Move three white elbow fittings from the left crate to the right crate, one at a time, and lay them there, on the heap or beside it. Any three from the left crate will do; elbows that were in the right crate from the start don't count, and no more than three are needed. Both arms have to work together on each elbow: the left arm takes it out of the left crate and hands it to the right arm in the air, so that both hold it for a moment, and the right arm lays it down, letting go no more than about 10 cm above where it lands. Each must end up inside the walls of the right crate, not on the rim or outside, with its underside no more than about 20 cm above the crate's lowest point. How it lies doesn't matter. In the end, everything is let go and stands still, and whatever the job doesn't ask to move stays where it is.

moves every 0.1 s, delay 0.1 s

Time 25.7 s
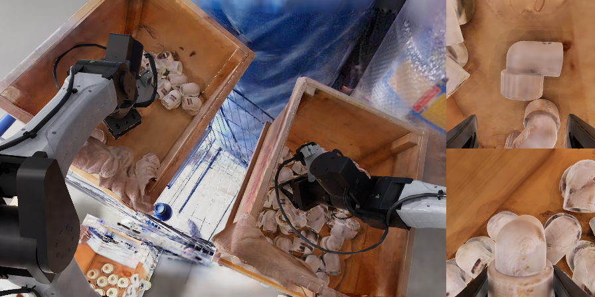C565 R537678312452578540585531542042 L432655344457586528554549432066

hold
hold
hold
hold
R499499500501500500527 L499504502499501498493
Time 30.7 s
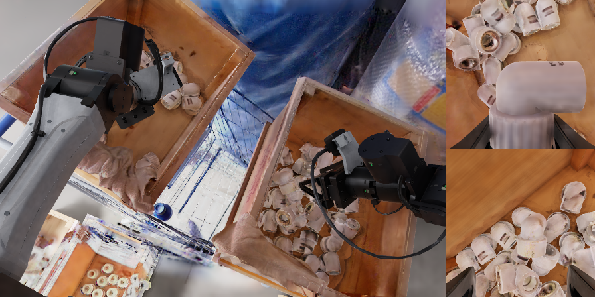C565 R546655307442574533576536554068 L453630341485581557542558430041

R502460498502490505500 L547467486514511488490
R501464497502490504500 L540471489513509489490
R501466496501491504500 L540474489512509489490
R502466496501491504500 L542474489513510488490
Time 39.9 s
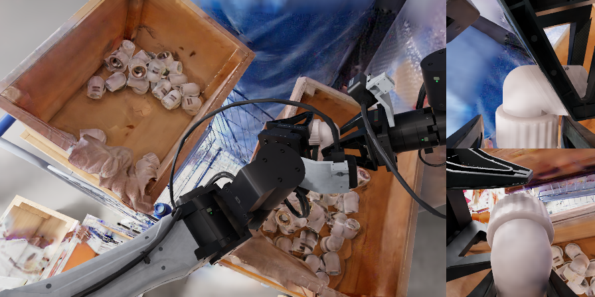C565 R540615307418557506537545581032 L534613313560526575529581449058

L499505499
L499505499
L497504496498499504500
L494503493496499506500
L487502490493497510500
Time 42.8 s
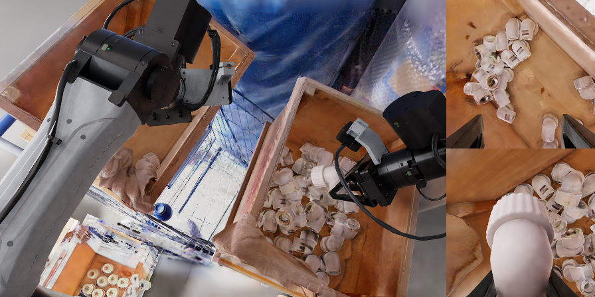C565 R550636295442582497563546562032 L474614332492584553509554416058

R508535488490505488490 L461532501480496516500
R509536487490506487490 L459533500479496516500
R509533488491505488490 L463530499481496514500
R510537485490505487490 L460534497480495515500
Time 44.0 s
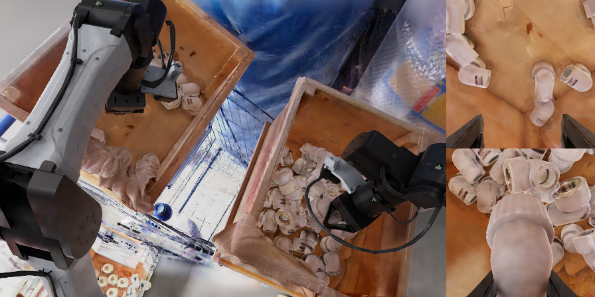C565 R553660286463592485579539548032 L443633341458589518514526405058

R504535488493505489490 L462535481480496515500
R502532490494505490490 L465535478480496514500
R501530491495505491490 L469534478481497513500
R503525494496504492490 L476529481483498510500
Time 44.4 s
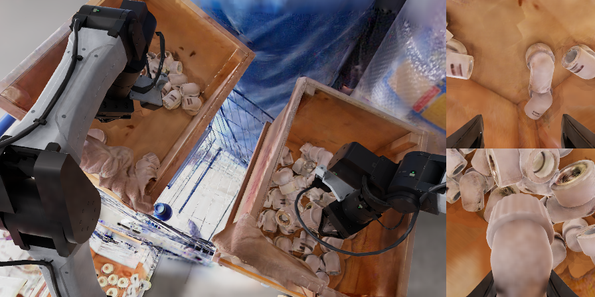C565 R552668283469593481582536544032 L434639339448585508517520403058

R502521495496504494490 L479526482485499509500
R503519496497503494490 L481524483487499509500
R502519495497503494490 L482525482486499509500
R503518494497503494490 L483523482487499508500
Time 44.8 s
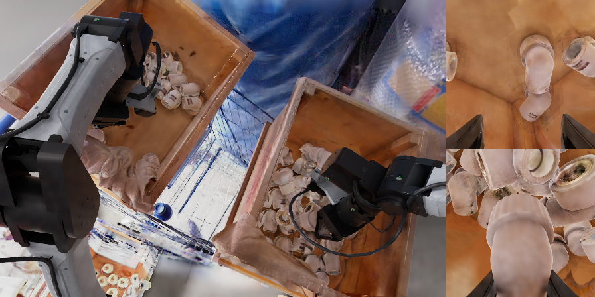C565 R551671282471594480584535542032 L429644338443582504518517403058

R503517494497503494490 L485521483487499507500
R504514496497502495490 L487520482487499506500
R504515496497502495490 L487519483487499506500
R504516496497502495490 L487521482487499506500
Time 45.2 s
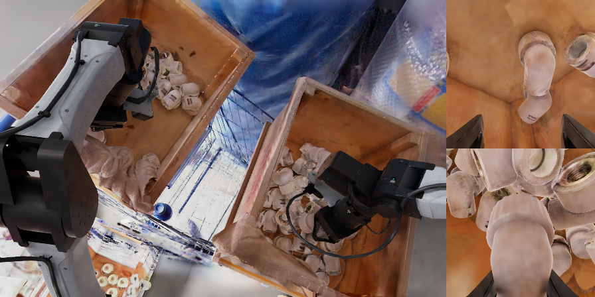C565 R551673282472594479584534541032 L427645338441581503518517403058

R504516495497502495490 L486522481487499507500
R505514495497502495490 L487520481487499506500
R505513495497502495490 L489517482488499505500
R506512495497502495490 L491514484488500505500
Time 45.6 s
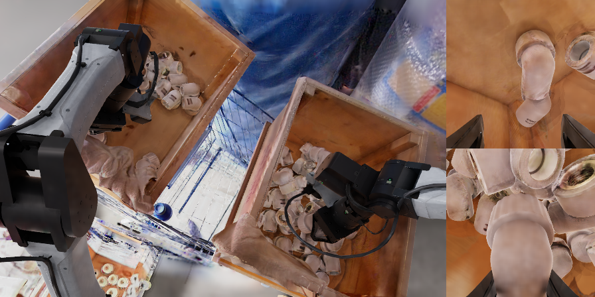C565 R550675282472594479584534541032 L426647337440580502518517403058

R506512495497502495490 L492514483488500504500
R506512494497502494490 L492514482487500504500
R506512494497502494490 L492514482487500504500
R506510495497502495490 L493512483488500504500
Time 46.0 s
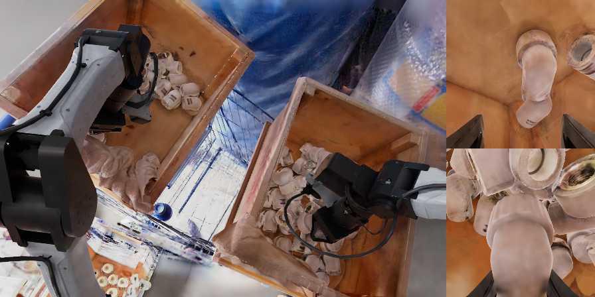C565 R550676281473594479585534541032 L425648337439579502518516403058

R505505497498501496490 L495508487491500503500
R504501499 L497503491494500502500
R503500499 L499499496
L500499498
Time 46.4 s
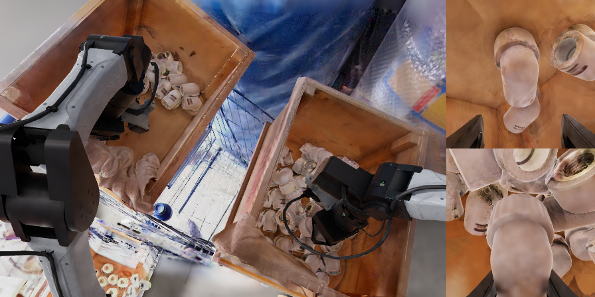C565 R552678280476594477587531539032 L424651333436577495518508402058

hold
hold
hold
R499499501
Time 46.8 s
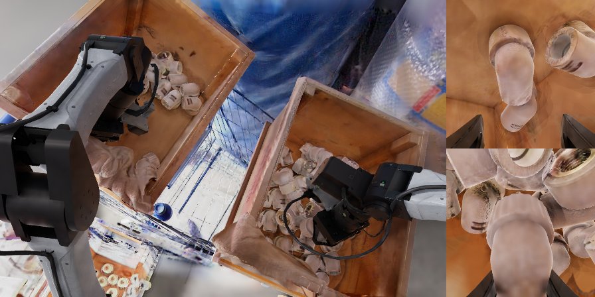C565 R552678280477594477587531539032 L424651332436577493518507402058

R498499501 L500500502
R498499501
R499499501 L500499502
hold
L500499502
L501499502
R500500501500500501537 L499504503501500499492
R499499501500500501537 L497509504501500499492
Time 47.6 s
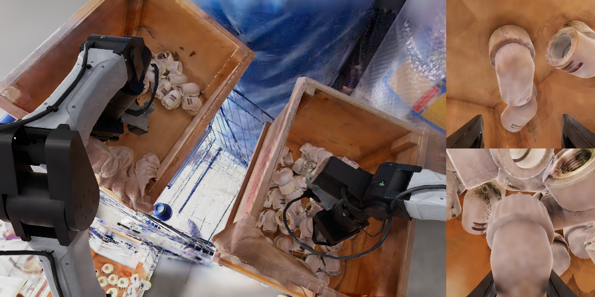C565 R552678280477594477587531539038 L424651333436577494518507402057

R499500500500500501523 L493515504501500499495
R499500500 L491519502
L491520500
L493518500
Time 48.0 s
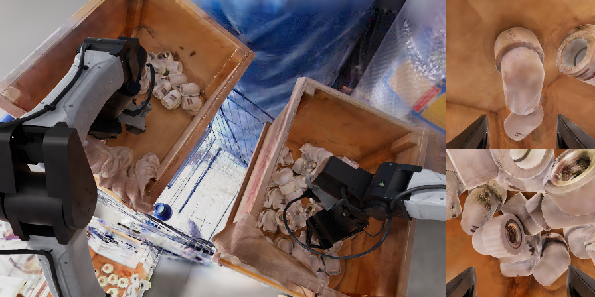C565 R552678280477594477587531539068 L421654334436577494519508402051

L494515500
L495513500
L494513498
L496510498
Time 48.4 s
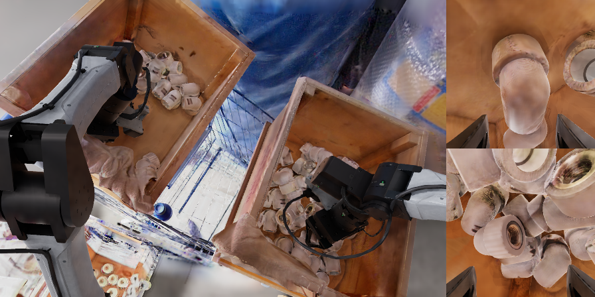C565 R551677281476594478587531539068 L419657334437577494519508402051

L496510498
L496510499
R501500498 L496509498
R501500498 L497507497
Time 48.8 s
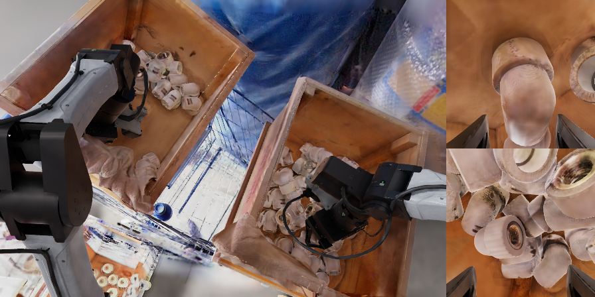C565 R551677281476594477587532539068 L418659334437577495519509402051

L499505497
L500505497
L500505497
L500504497
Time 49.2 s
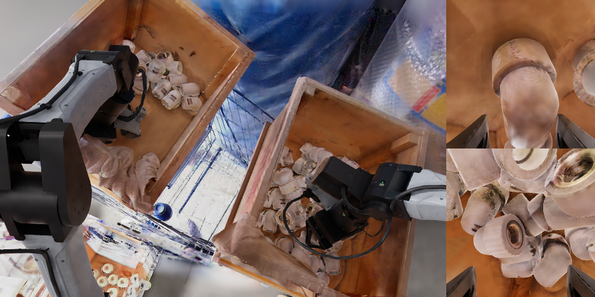C565 R551678280476594477587532539068 L417660334437577495519509402051

L500503498
L500502499
hold
hold
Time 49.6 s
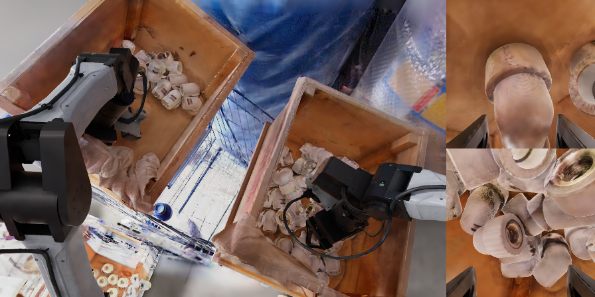C565 R552678280476594477587532539068 L417661333437577494518508402051

hold
hold
L500499499500500501492
L500499499500500501492
L500499500500500500484
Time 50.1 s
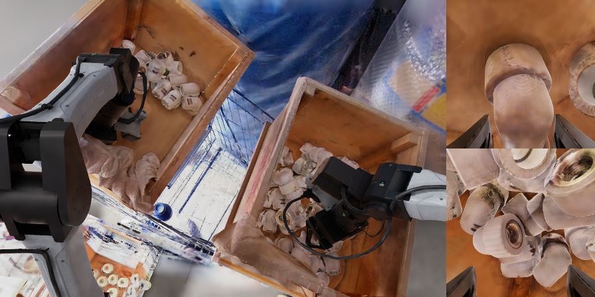C565 R552678280476594477587532539068 L417661333437577494518508402045

L500499500500500500484
L501499500500500500484
L501499501500500500484
L501499501500500500492
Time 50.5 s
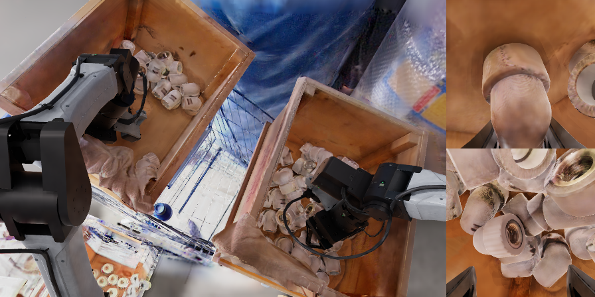C565 R552678280476594477587532539068 L417661333436577494518507402032

L500499500500500500492
R502493502502499501500 L504492501500500499492
R503486504504499503500 L507485501500501498490
R506475507508497507500 L515471502501501494490
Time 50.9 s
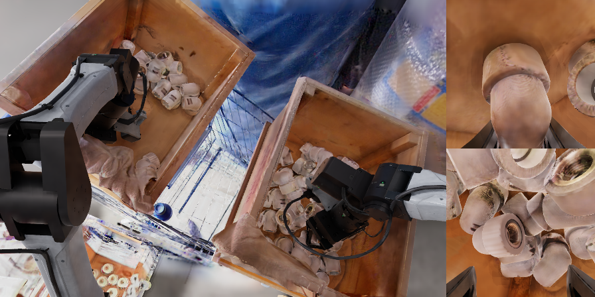C565 R552678280476594477587532539068 L417661333436577494518507402032

R506466510511495511500 L522460503501502491490
R507461515515493514500 L532450503503504485490
R506460520518492516500 L538444501504505481490
R505463521520491516500 L543445496505506477490
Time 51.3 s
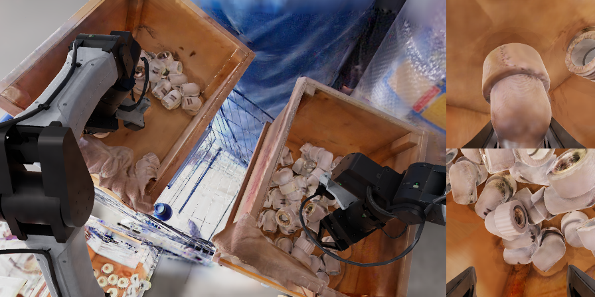C565 R554669280469593482582536544068 L421653336440580496517507402032

R503465522521490516500 L546446494506507475490
R501467524522490516500 L550452491507508475490
R499467525522490517500 L553456491508508474490
R498468525522491516500 L553461490508508475490
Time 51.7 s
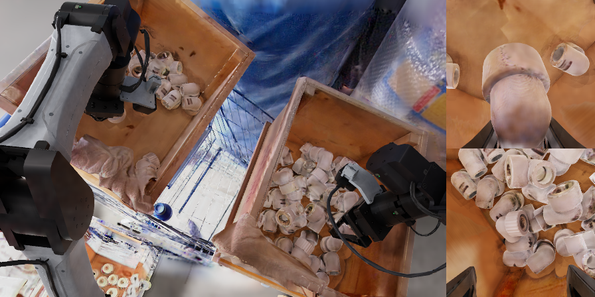C565 R558657285454588495570540559068 L434638337460591505512511401032

R495468523521491516500 L552463491508507475490
R493472519518492514500 L543468492508506479490
R492472518517492513500 L543468491508505479490
R492471518517492514500 L546468490508505479490
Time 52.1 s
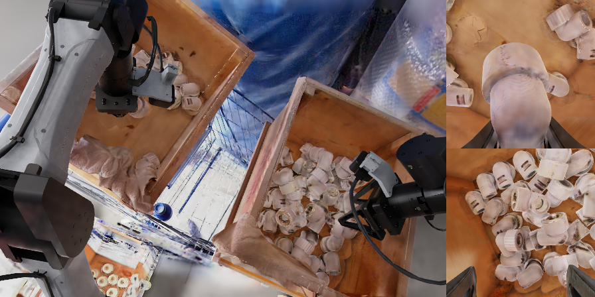C565 R559649289443582506561537570068 L447631335478597511509513401032

R493472517515492513500 L544468491508505480490
R493470517516492514500 L547467490508504479490
R492469517517492515500 L548467488507504478490
R492470516516492514500 L545468488506503479490
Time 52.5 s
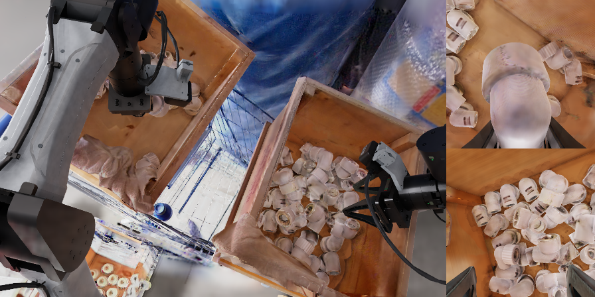C565 R559643293434574512552534578068 L458627333492599515505515401032

R491468516516492514500 L548468486505504478490
R490466517517492515500 L550469486505504478490
R491467515517492514500 L549470485504504478490
R492466515517492515500 L551470485504504478490
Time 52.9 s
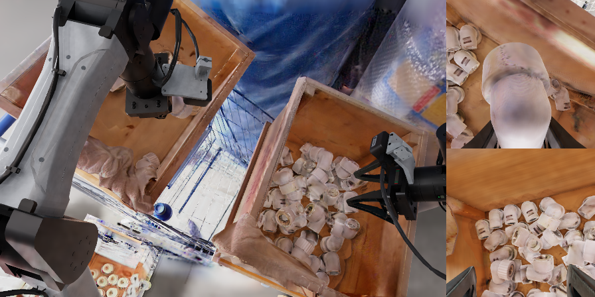C565 R558637297426565516543529585068 L470623329507599515503515401032

R492465515518492515500 L552471485503504477490
R492466514517492514500 L550471486503504478490
R492465513518492514500 L552472485501504478490
R492464513518492515500 L554472487501504477490
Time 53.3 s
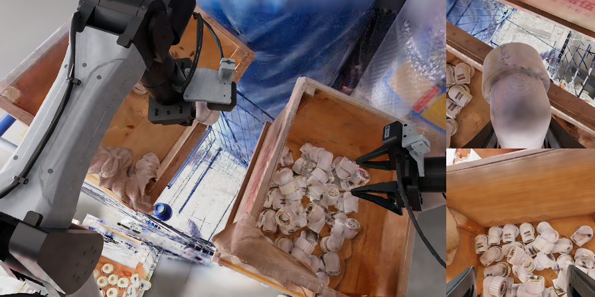C565 R557630300419555518535522591068 L483621324521597511501511401032

R493465513518492515500 L553473488501504477490
R494465512518492515500 L555476488500505477490
R493465511519492515500 L556478488499505478490
R493466510519492514500 L555480489498506478490
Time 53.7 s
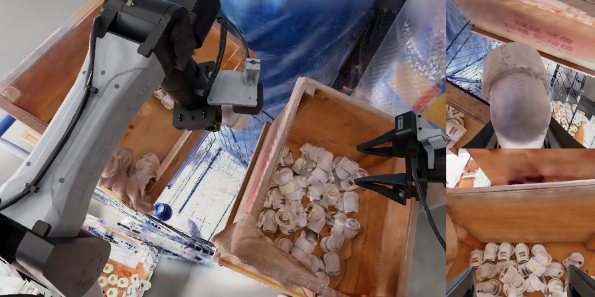C565 R557624304412544519527514595068 L496619320534594507498509400032

R493467510519492514500 L556482490497506478490
R493468510519492514500 L557485491496506478490
R493471510518492514500 L556487491496506479490
R492476509517492513500 L555486491496506479490
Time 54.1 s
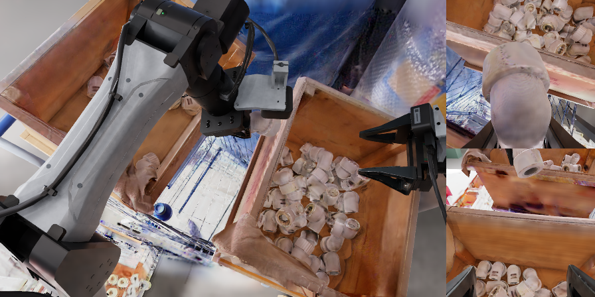C565 R556616306407531518520502598068 L509618316546589501493505400032

R491482509516493511500 L551485492496506480490
R491488508514494509500 L546485493496505481490
R493491507511496507500 L537485495497504484490
R493493507509496507500 L532483496498504485490
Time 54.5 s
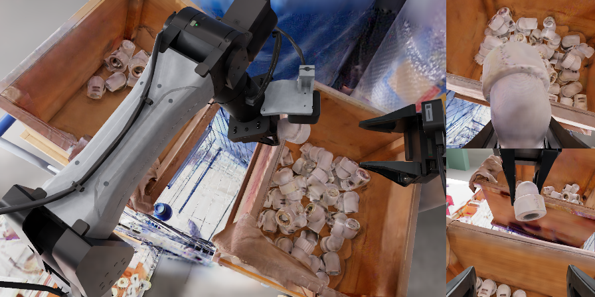C565 R554612307403520515513491599068 L521618313555583495489501401032

R494494507508497506500 L529482496499504486490
R494497507508498505500 L528483496499504486490
R495498507507498504500 L527484496499504487490
R495498506506498504500 L525484496499504487490
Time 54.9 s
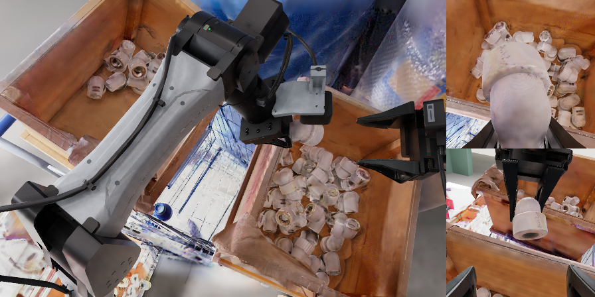C565 R552610307402515513511486598068 L526618312559581492488499401032

R496498506505499504500 L521485498500503488490
R496499506505499503500 L521484498500503488490
R496499506505499503500 L521485497499503488490
R495501506504499503500 L521486495499504489490
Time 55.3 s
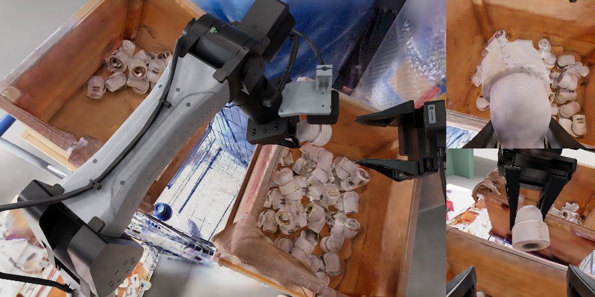C565 R552610307401512512510483598068 L528618312561579491487499401032

R496501506504499503500 L519487496499504490490
R497501506503500502500 L516488497499503491490
R498501505502500502500 L514486498500503491490
R498501505 L513484498500502490490
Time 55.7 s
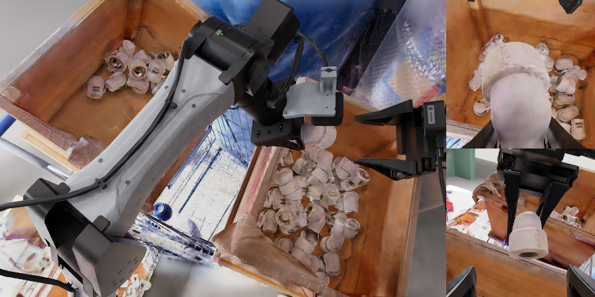C565 R551610308401511511509481598068 L530618311562578490486498401032

R498502505 L513484498501502490490
R498502505 L513484498500503491490
R499501504 L511486497500503492490
R500500502 L507489497500502494490
